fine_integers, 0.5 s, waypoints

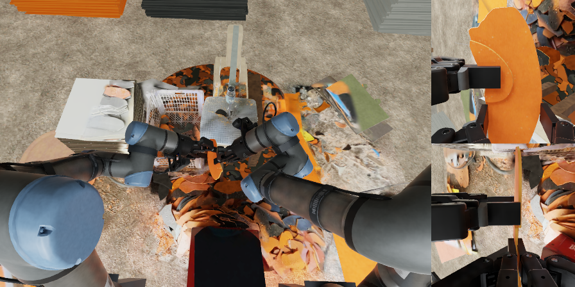R 457 -10 89, -8 66 -75, 9 -74 -66, 3. L 496 15 73, 10 -74 -66, -9 66 -75, 57. Camera 113 -15 897, 46 1 -89, 3 -100 0
45746,-978,8877,-24110,-1504,505,286,49639,1530,7265,-1980,28093,-12635,5663

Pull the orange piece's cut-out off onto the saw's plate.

46165,-5000,14981,-24068,-1558,478,49,49653,1563,7239,-1991,28083,-12622,4596
